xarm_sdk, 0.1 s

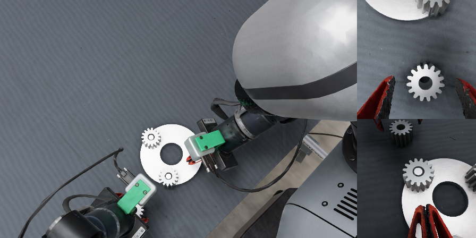R 212 62 54, 25 72 -65, 95 -32 0, 0. L 228 220 44, 3 -35 -94, -100 -7 0, 62. Camera 122 193 805, 22 -22 -95, -70 -71 0
right.set_servo_cartesian([212.0, 61.6, 54.2, 179.8, -49.6, 71.2])
right.set_gripper_position(0)
left.set_servo_cartesian([227.6, 220.2, 43.9, -179.8, -20.3, -86.3])
left.set_gripper_position(580)

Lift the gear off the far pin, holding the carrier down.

right.set_servo_cartesian([212.0, 61.6, 54.2, 179.9, -49.6, 71.1])
left.set_servo_cartesian([227.6, 222.4, 49.9, -179.9, -20.0, -86.1])
left.set_gripper_position(584)
